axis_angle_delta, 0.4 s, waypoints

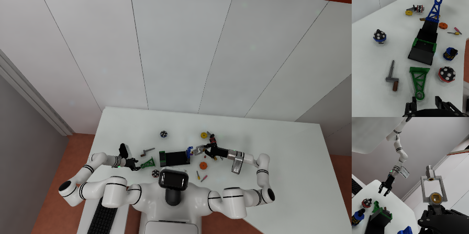R 313 -149 297, 19 98 -4, 69 -10 72, 16. L 251 254 80, 21 -50 -84, -87 -49 8, 44. Camera -161 6 1423, 51 2 -86, 8 -100 3

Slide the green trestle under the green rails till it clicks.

right position: 0.0 0.0 0.0; rotation: 0.54 -0.61 0.58 0.1; gripper: 0.0
left position: 0.1 0.2 -1.9; rotation: 0.67 -0.47 -0.57 6.3; gripper: 4.3
